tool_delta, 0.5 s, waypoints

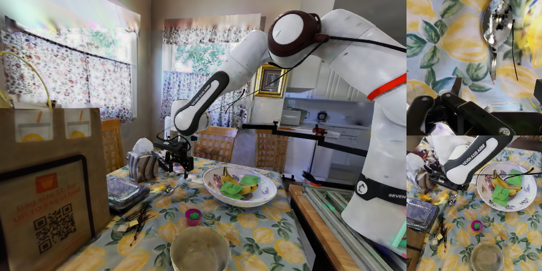R -92 346 712, -1 100 2, -86 -1 52, 87. Camera 414, 2 20 98, 100 -8 0

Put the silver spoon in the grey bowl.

R502499503502501499501
